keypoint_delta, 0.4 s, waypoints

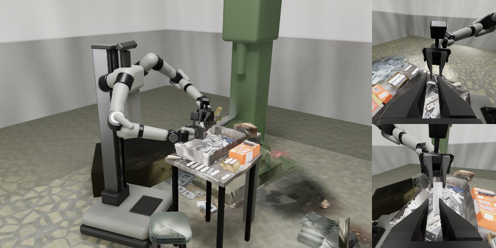R 69 656 1713, 30 15 94, 95 2 -31, 22. L 90 628 1745, -28 21 -94, -96 -5 28, 22. Camera 832, 0 34 94, 100 0 0

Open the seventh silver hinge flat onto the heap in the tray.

R513498496502498498461499515 L506500495509502500466497510
